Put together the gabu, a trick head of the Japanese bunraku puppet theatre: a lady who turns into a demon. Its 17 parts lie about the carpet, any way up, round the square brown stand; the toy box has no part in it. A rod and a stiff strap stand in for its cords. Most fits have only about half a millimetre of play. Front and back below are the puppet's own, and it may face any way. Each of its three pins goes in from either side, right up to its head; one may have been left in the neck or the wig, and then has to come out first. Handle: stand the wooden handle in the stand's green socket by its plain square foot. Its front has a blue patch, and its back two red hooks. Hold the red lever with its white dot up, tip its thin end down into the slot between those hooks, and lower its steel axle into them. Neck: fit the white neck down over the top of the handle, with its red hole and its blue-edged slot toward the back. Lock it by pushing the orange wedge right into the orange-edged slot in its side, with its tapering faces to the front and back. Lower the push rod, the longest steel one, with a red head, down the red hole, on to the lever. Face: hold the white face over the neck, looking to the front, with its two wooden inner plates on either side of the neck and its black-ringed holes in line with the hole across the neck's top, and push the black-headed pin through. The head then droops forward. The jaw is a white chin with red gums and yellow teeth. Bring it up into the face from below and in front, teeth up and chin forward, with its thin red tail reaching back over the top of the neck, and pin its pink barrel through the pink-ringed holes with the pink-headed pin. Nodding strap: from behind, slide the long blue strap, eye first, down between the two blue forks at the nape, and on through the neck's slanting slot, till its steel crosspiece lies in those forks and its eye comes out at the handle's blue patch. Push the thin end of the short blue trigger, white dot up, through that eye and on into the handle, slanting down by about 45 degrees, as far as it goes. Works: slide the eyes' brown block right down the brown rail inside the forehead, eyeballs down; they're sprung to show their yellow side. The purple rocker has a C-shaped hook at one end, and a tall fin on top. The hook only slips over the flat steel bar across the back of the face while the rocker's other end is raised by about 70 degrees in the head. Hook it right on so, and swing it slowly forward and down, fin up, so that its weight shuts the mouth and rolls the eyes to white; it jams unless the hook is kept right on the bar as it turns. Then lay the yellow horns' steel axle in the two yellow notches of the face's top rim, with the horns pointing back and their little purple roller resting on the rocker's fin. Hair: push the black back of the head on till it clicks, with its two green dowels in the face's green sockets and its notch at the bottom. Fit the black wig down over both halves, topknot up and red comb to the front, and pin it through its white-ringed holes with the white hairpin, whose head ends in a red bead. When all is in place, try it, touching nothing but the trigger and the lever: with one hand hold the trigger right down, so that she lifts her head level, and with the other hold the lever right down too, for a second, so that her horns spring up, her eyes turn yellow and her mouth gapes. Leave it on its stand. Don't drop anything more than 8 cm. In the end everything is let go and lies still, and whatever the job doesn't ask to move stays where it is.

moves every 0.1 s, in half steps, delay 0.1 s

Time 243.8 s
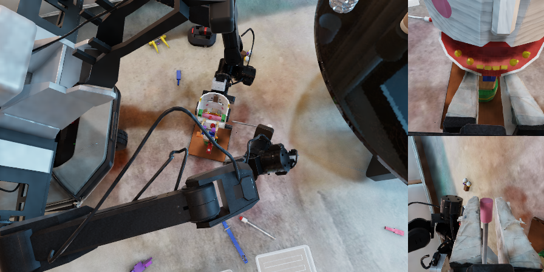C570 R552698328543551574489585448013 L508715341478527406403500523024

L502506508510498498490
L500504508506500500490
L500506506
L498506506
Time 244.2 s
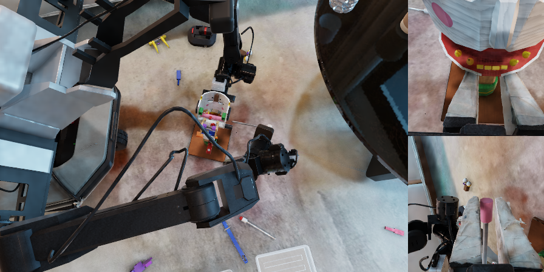C570 R552698328543551574489585448013 L508715342478531407403499522024

L500506506
L500506506504500498490
L500506506
L500506506
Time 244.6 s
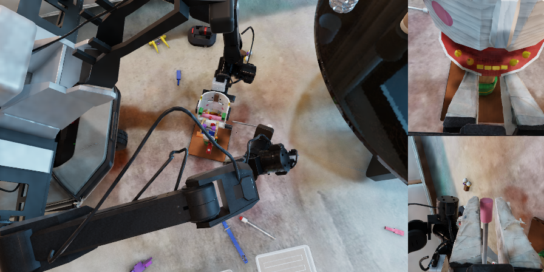C570 R552698328543551574489585448013 L508715342479531407403499522024

L500504504
L500504502
L500504502
hold
hold
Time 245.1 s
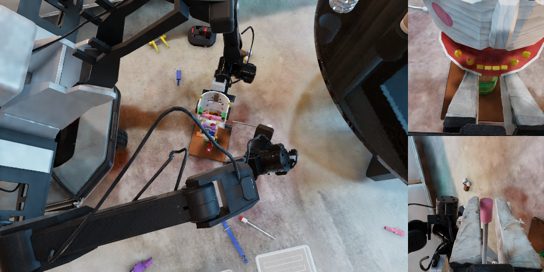C570 R552698328543551574489585448013 L509716342479532408403500522024

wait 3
L500500498496500502490
L498500496492502502490
L498502496492502502490
L498502498492500502490
hold
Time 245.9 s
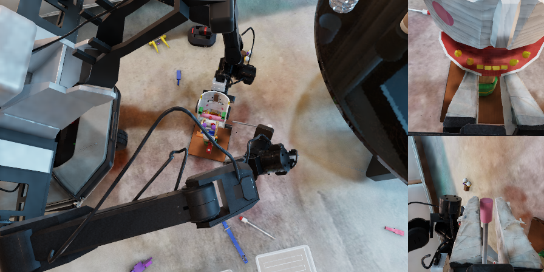C570 R552698328543551574489585448013 L508716342478528407403500523024

L500500498
hold
hold
L500498498496502500490
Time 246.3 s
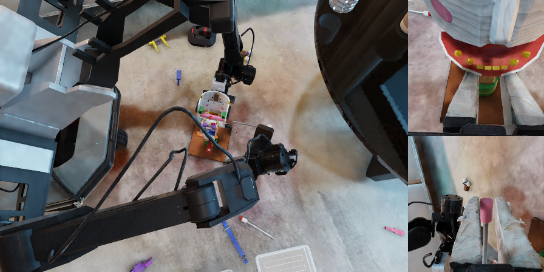C570 R552698328543551574489585448013 L509716342478528406403500523024

hold
hold
hold
hold
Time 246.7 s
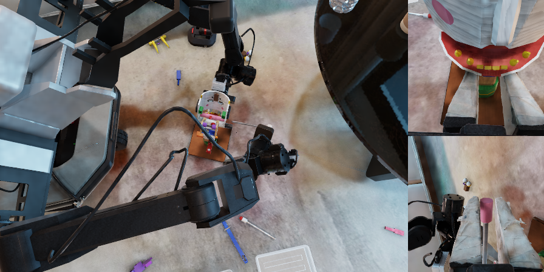C570 R552698328543551574489585448013 L509716342477526406403501524024

hold
L500500500
L500502500498500500490
hold
hold
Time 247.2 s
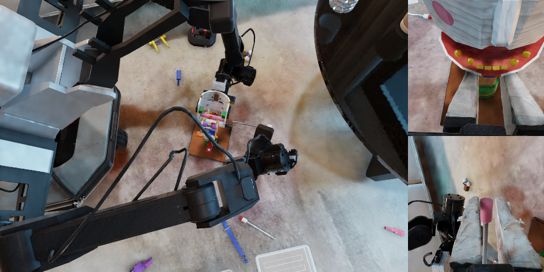C570 R552698328543551574489585448013 L508716342477525406403501524024

L500502500498500502490
hold
hold
hold
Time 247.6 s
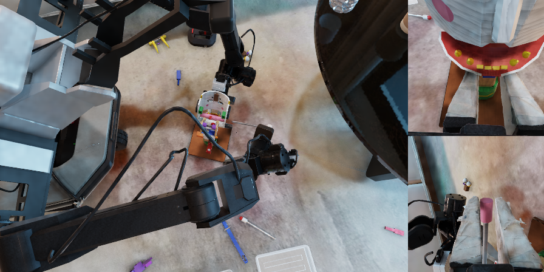C570 R552698328543551574489585448013 L508716341477525406403500524024

hold
hold
hold
hold
L500496498498498500490
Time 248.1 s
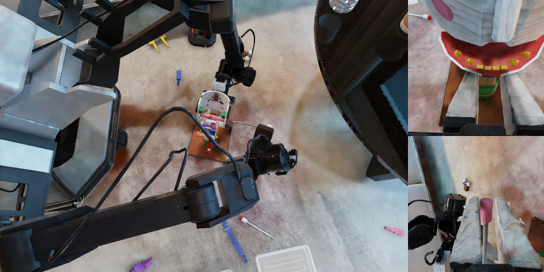C570 R552698328543551574489585448013 L508716342477524406403500524024

L500494496496498502490
L496494494
L498492494
L500490494
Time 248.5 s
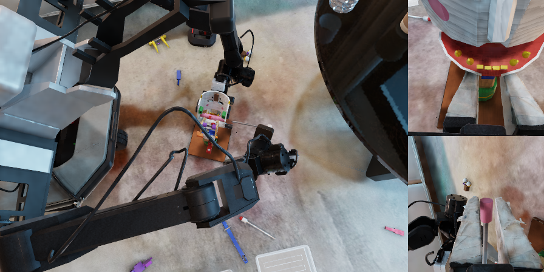C570 R552698328543551574489585448013 L508716341478523405403500523024

L500490496502500498490
L500488496
L500484496504502500490
L498488494
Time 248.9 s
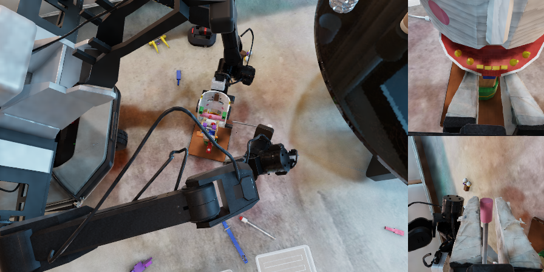C570 R552698328543551574489585448013 L508715342478526406403501523024

L500490494
L498494494
L498496494
L498496494
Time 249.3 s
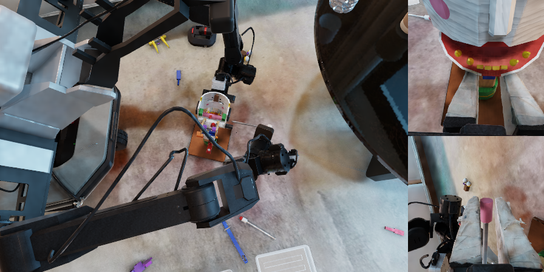C570 R552698328543551574489585448013 L508714342478526406403501523024

L498496494
L498496496
hold
hold
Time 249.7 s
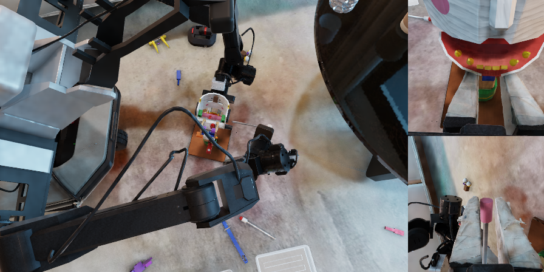C570 R552698328543551574489585448013 L508714341477526406403500523024

hold
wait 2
L502502506506500498490
L504506512514500498490
L506504514518498496490
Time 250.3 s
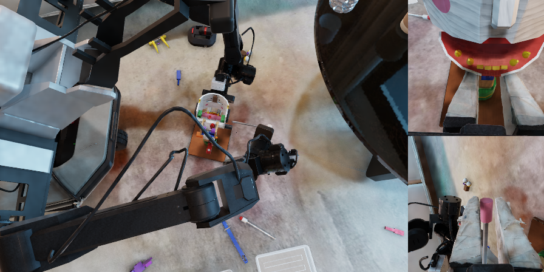C570 R552698328543551574489585448013 L508715342477530407403499524024

L508500514520498496490
L506498512518500496490
L506498510514500496490
L504500508508500498490
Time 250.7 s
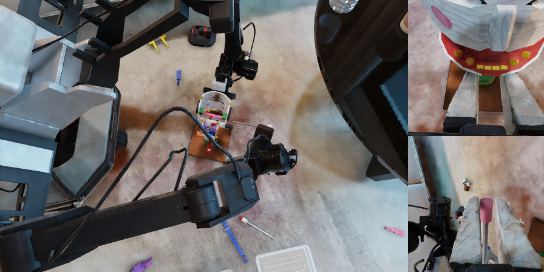C570 R552698328543551574489585448013 L509714344479542412403499523024

L502500506
L500502504
L500502504504500500490
L502502504
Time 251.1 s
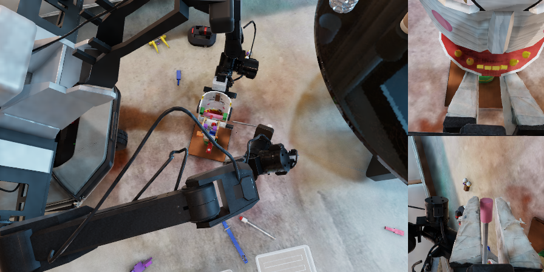C570 R552698328543551574489585448013 L509714345479543412403499523024

L502502502
hold
hold
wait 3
L500504500494500500490
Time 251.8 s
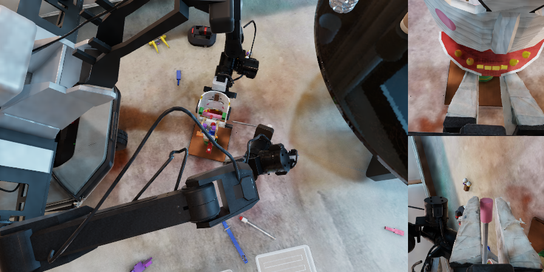C570 R552698328543551574489585448013 L510714345479544413403499523024

L498506496486502502490
L500508496486502502490
L500512500490500502490
L502506502492500502490
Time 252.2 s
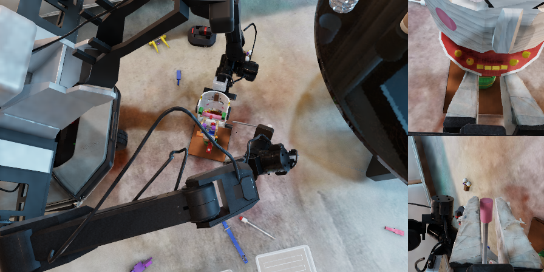C570 R552698328543551574489585448013 L509715343477535409403499524024

L502506504
L504502504
L502502504
L502502504
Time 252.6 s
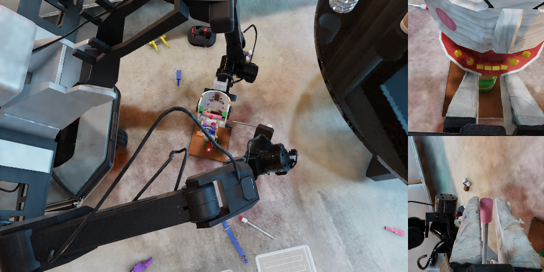C570 R552698328543551574489585448013 L509715343477533409403498524024

L502504504
L502502504
L502502504
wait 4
L500502498496500500490
L500504498492500500490
L500506498492500502490
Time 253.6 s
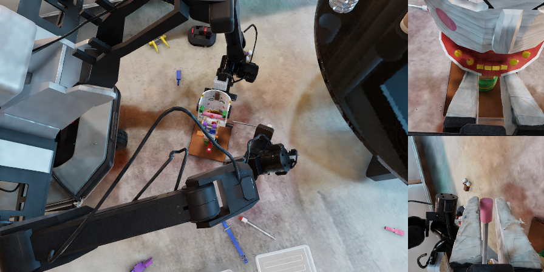C570 R552698328543551574489585448013 L510715343477531408403500524024

L502508498492500502490
L502506500
L502506502
L502504504
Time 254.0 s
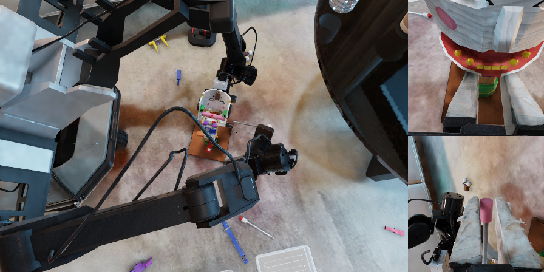C570 R552698328543551574489585448013 L509716342476526406403499524024

L502504502
L502504502
L502504504500500498490
L502504504
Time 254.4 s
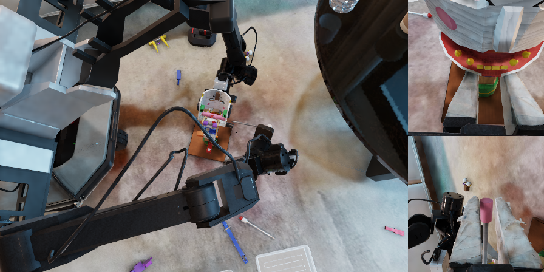C570 R552698328543551574489585448013 L509716342476526406403499524024

L502504502
L502504502
L502504504
hold
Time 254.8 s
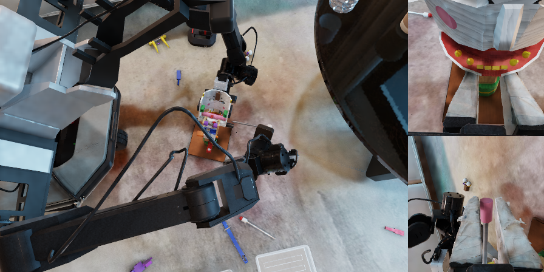C570 R552698328543551574489585448013 L510717344477528407403500524024

L496492492
L496490488
L496492490
L498496494
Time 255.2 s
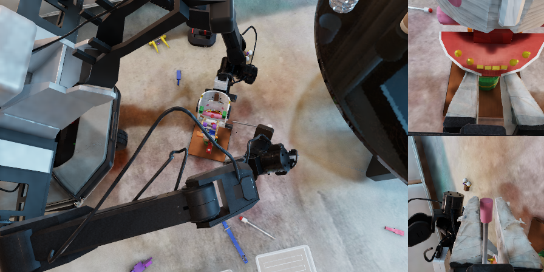C570 R552698328543551574489585448013 L510717344477528407403500524024

hold
hold
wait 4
L498500496496500500490
L496500490492498502490
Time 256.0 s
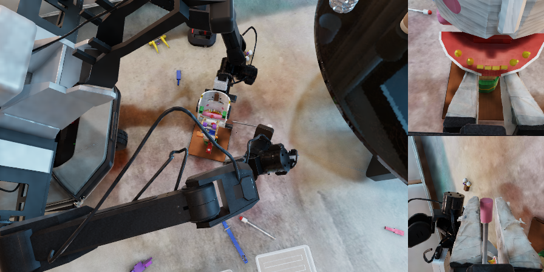C570 R552698328543551574489585448013 L510716343477526406403500524024

L496502490494498502490
L496502492
L498502496498500500490
hold
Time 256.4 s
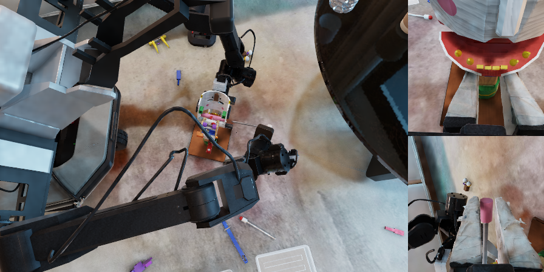C570 R552698328543551574489585448013 L509717341477523405403500523024

hold
L498500500
hold
hold
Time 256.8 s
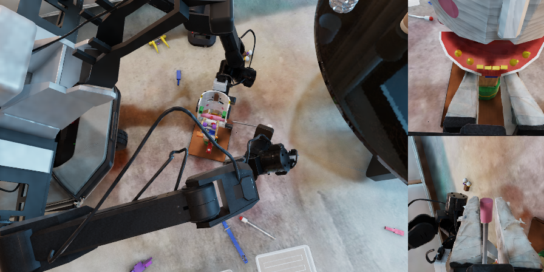C570 R552698328543551574489585448013 L509717341477523405403500523024

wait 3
L502498500
hold
hold
L500500502
L502500502498498500490
hold
hold
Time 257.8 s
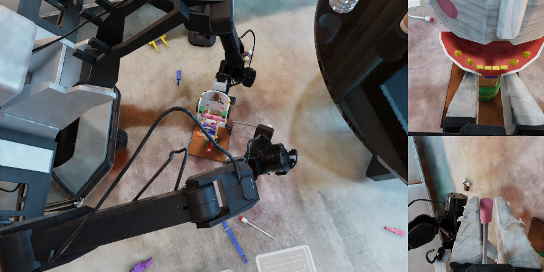C570 R552698328543551574489585448013 L509717341478522405403501523024

hold
hold
L500496498
L498492496498500502490
L498492494
